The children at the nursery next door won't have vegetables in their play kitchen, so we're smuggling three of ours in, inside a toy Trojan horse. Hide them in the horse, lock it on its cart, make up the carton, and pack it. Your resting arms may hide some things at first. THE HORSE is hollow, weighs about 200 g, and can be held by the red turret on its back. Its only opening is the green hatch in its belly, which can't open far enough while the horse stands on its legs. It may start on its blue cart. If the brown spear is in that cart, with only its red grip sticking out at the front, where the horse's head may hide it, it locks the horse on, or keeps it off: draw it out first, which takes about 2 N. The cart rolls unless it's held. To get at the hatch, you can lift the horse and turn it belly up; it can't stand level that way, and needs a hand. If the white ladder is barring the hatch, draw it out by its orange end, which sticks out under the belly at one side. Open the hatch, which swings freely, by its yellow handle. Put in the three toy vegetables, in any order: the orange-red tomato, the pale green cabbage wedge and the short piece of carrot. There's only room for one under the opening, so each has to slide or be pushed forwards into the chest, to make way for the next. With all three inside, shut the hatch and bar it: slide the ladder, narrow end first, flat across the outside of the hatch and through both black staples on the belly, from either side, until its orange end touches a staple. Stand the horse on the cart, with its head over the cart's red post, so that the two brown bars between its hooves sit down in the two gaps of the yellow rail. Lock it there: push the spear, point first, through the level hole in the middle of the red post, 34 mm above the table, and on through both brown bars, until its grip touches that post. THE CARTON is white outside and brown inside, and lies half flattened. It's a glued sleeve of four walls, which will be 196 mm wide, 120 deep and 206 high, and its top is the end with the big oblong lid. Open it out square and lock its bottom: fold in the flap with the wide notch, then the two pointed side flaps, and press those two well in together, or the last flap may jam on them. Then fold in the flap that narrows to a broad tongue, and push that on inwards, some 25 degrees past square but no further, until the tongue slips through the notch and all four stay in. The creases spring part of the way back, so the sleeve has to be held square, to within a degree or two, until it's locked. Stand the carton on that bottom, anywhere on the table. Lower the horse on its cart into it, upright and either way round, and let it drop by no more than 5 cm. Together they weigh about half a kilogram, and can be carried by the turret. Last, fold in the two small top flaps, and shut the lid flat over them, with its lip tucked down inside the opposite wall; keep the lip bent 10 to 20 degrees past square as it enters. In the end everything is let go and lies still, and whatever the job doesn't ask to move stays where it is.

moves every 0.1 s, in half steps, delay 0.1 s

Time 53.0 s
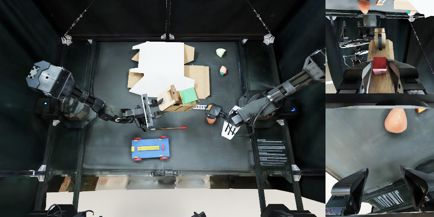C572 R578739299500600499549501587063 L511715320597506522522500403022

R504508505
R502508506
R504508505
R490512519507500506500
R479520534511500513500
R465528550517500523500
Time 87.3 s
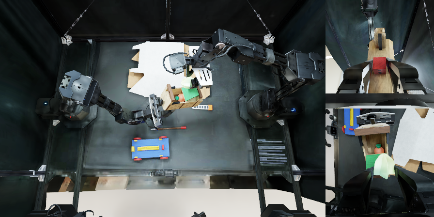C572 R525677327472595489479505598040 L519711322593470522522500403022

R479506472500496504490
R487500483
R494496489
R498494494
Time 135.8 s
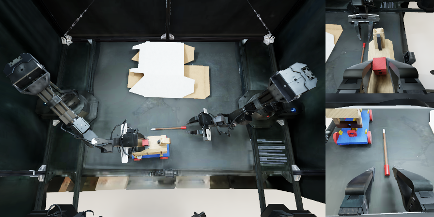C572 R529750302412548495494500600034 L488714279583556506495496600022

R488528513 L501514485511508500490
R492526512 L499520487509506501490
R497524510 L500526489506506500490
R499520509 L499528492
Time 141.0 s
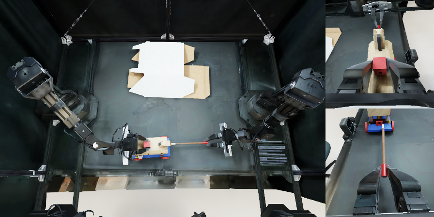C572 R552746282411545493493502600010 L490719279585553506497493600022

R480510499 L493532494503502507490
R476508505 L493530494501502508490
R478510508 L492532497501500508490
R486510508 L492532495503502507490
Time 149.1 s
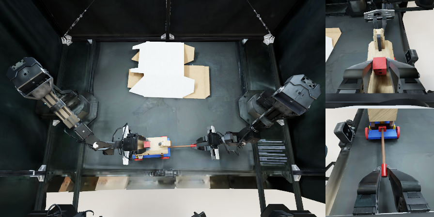C572 R537748280412546493493501600010 L490719279585552506497493600022

L490534495504502509490
L492532495501502508490
R480498499 L492532495501502508490
R461498498 L492532495503502507490
R448496498 L492532495501502508490
R445496497 L492532495503502507490
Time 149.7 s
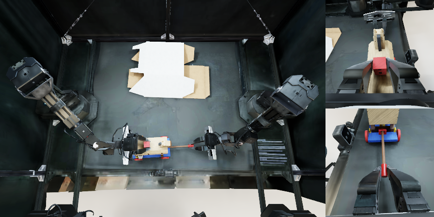C572 R531748280412546493493500600010 L490719279585552506497493600022

R447498496 L492532497501502508490
R447496495 L493532492501502508490
R450496493 L493530494503502507490
R451494495 L492532495503502507490
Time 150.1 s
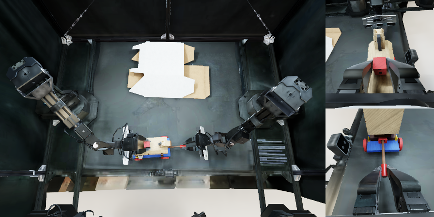C572 R523748279412546493493500600010 L490719279585552506497493600022

R454494496499500503491 L492532495503502507490
R454494496 L492532495501502508490
R453492494 L492532495501502508490
R453492494 L492532495503502507490
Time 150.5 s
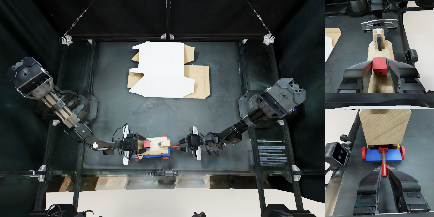C572 R514748279412546494493500600010 L490719279585552506497493600022

R455490494 L493530494503502507490
R460488496 L492532495501502508490
R466488494 L492532495501502508490
R475488497 L492534497504502509490
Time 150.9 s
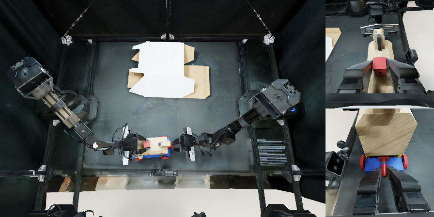C572 R508748279412546494493500600010 L490719279585552506497493600022

R481490494 L492532497503502507490
R480490497 L492532495503502507490
R479488495 L493532494503502507490
R477488496 L492532497503502507490
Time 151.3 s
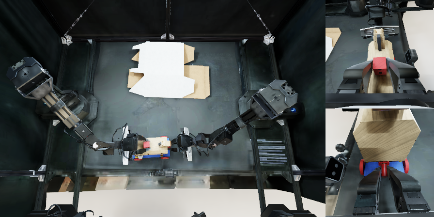C572 R506748278412547494493500600010 L489719279585553506497493600022

R477488496 L492532497503502507490
R480486497 L494532496503502507490
R483486496 L496532495503502507490
R484486497 L497532497503502507490
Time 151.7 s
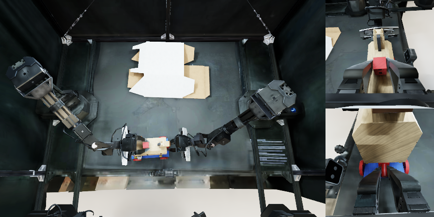C572 R504748278412547493492500600010 L489719278585553506497493600022

R487486499 L498534501503500507490
R487484499498500505491 L500532500503500507490
R487486501 L500534500503502507490
R489486498 L500534500503502507490
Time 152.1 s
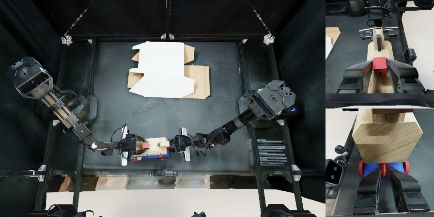C572 R504748278412547493492499600010 L488719278585553506497494600022

R487486501 L498534501504502509490
R489484500 L498534501504500509490
R489486500 L500532500503500507490
R491484499498500505520 L500526500503500507490
R496480500498500505520 L498520501503502507490
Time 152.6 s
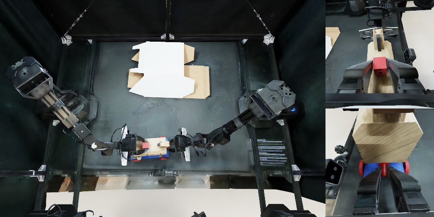C572 R504748278412546493491499600013 L488719278585553506497494600022

R497482499497502503514 L500512500503502507490
R498484501 L500508500503500507490
R518470502 L500508500504500505490
R538456505 L500508500
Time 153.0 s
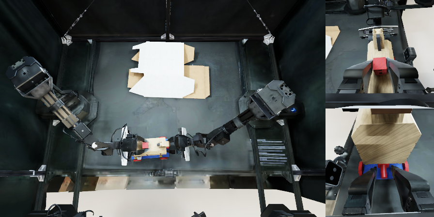C572 R504747279412546494492499600028 L488719278583555506498493600022

R551430521486504503535 L502510499501500504526
R553412533476508505535 L502510499503500503526
R542406559463514505522 L480494497501502502521
R530410579458518503505 L459480494
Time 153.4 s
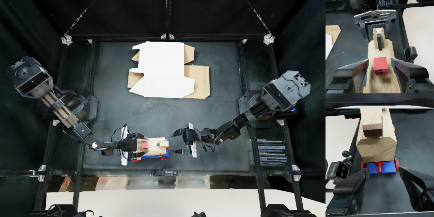C572 R512734283410543492496511599062 L488719279583555507497492600047

R525434600456520504500 L445456508496500501460
R527454605456520504500 L439444521494498500460
R531478610460518502500 L463448559487506511467
R532492612462516502500 L486458589483516522487
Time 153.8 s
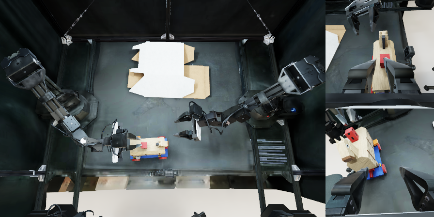C572 R516724302408539492509540591062 L478710283582557504498495600000

R532500614465514503500 L504482607480520516500
R534504611467514502500 L508506610480518510500
R533504609467514502500 L506538596482516498500
R532504608465514503500 L508562589484512487500
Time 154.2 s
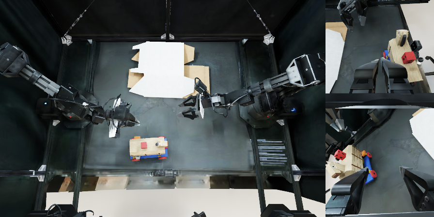C572 R520724324407536494519562576062 L478709304577563490511502599000

R532502608465512503500 L510576582483500477500
R532504608465512503500 L511580581478486470500
R531506606465514503500 L507580576492484473500
R533510603464514501500 L507578576506484476500
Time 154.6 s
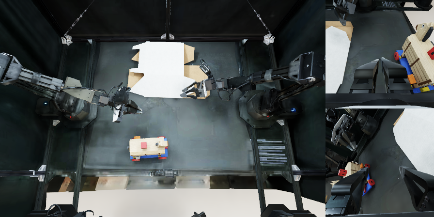C572 R525724345405532496524579557062 L479722319586549488510506599000

R530508606462514502500 L506568566511482489500
R527506610462516502500 L504558561512484498500
R525510610461516504500 L502544544506486504500
R522520609461518504500 L501534532500490506500
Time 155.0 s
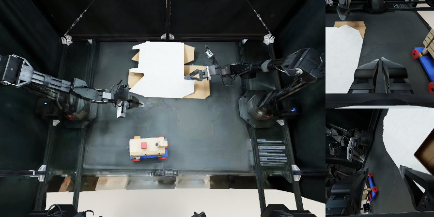C572 R530725365405530498528590533062 L480731329589546498502499600000

R520532599461516504500 L500522517500494504500
R518540594463516503500 L501514508
R515542573469514503500 L501510504
R510540556475512503500 L501510502
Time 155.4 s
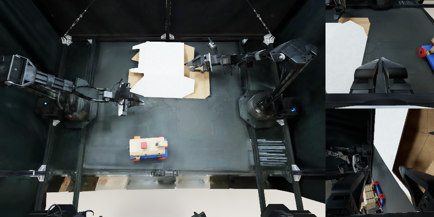C572 R534733382404529501529595508062 L480733331588547500500499600000

R505530537482508503500 L501510502
R503518525489506504500 L501510502
R501508515494504502500 L503510501
R501500508 L501510502
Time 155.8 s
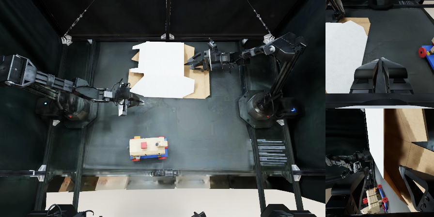C572 R535738386404528502528596499062 L480733331588547500500499600000

R500498504 L503508501
R499496503 L501508502
R499496503 L500508500
R500498504 L501508502
R500496504 L501510502
R501496502 L501508502
R501496504 L500508500
R501496504 L501508502
R499496503 L500510500
R499496503 L501508502
R499496503 L501508502
R499496503 L500508500
L501510502
L500508500
L501508502
R499496503 L501510502
R501496502 L500508500
L500508500
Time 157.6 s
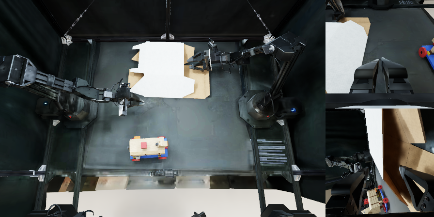C572 R535737387404528502528596498062 L480733331588547500500499600000

L503508501
L501510502
L501508502
L502508499
L501508502
L501508502
L501508502
L503508501
L500508500
L500508500
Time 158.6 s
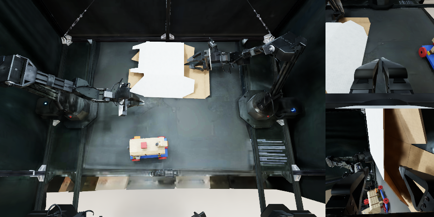C572 R535737387404527503527596498062 L480733331588547500500499600000

R489502500500500506500 L500508500
R478500500500500511500 L501508502
R461504500499498515500 L501508502
R448502498501496521500 L502508499
R449502502503498520500 L501510502
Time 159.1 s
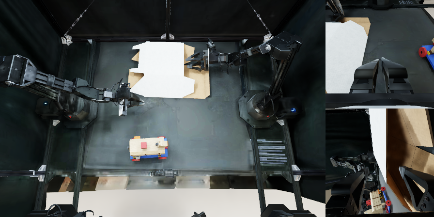C572 R530737387402519503519598498062 L480733331588547500500499600000

R456502502503498518500 L500508500
R467502502503498514500 L503508501
R470504501502498512500 L501508502
R477502500503498507500 L501508502
